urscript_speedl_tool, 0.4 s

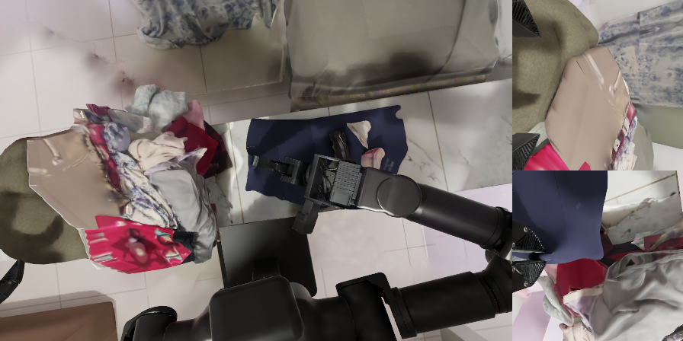R -11 776 64, -73 64 26, -64 -76 9, 9. L -586 680 -139, 29 57 77, 94 1 -35, 103. Camera 990, -2 100 5, 100 2 0

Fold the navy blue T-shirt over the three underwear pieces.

speedl(in_tool([-0.010, -0.002, -0.017, -0.25, 0.07, 0.06]), a=5) # right
rq_move(255) # right
speedl(in_tool([0.000, 0.000, 0.000, 0.00, 0.00, 0.00]), a=5) # left
rq_move(0) # left
